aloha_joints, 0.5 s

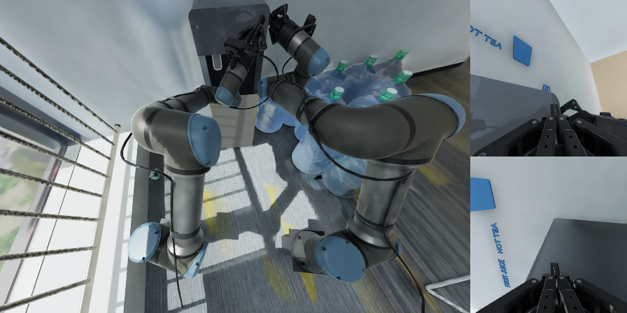R joints -70 -127 -70 30 107 87, 829 -80 853, 79 57 20, 22 4 -97, 0. L joints -102 -132 -73 59 74 -11, 732 -50 865, 70 -45 56, -53 -85 -1, 0. Camera 53 -8 1061, 48 7 -87, 7 -100 -4
[-1.778, -2.297, -1.266, 1.022, 1.287, -0.193, 0.00, -1.221, -2.225, -1.214, 0.528, 1.866, 1.526, 0.00]

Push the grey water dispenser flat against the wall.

[-1.762, -2.294, -1.272, 1.024, 1.281, -0.212, 0.00, -1.205, -2.215, -1.219, 0.509, 1.853, 1.516, 0.00]
